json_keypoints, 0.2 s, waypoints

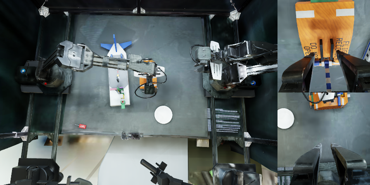R -4 -262 257, 0 48 -88, 100 0 0, 17. L 32 -63 64, 20 0 -98, -5 100 -1, 41. Camera -248 -16 963, 18 0 -98, 3 -100 0
{"right": {"points": [-4.0, -319.3, 362.0, -22.1, -261.8, 256.7, 14.5, -261.8, 256.7]}, "left": {"points": [8.4, -62.1, 182.0, 30.4, -32.3, 63.9, 33.3, -92.8, 64.7]}}

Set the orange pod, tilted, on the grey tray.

{"right": {"points": [-3.7, -318.9, 362.1, -21.5, -261.7, 256.6, 14.4, -261.7, 256.7]}, "left": {"points": [15.0, -62.5, 187.2, 35.7, -33.8, 68.4, 39.8, -95.2, 70.3]}}
